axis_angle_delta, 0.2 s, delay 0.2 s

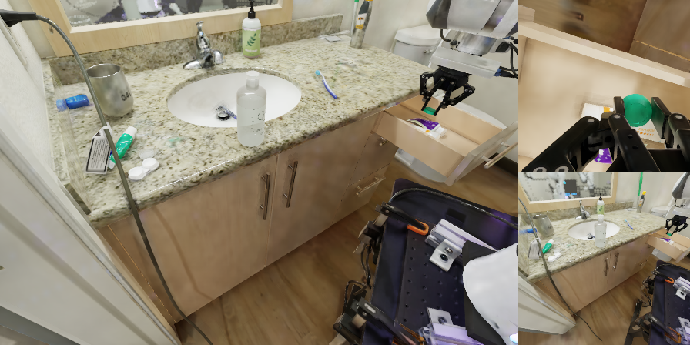R 159 -510 -9, 2 2 -100, 98 -20 2, 31. Camera 303 325 366, 32 -63 -71, -88 -48 3

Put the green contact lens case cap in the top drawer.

position: -1.5 -1.5 -9.6; rotation: -0.60 0.41 -0.68 1.5; gripper: 0.0
